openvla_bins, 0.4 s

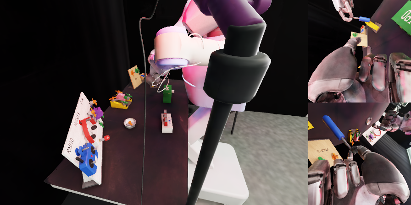R -16 -328 1131, -26 96 -7, 79 17 -59, 3, tips -44 -84 193, -43 -94 193, -28 -75 101, -8 -76 93, 11 -84 84. L -11 -188 970, 14 -30 94, -26 91 33, 34, tips -49 74 196, -47 116 195, -28 79 96, -7 80 91, 13 87 82. Camera 597, 0 -83 -55

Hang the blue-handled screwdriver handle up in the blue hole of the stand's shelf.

126 136 114 131 133 110 0 128 128 128 128 128 128 128 128 128 128 128 128 128 128 128 131 130 134 126 131 131 94 128 128 128 128 128 128 128 128 128 128 128 128 128 128 128
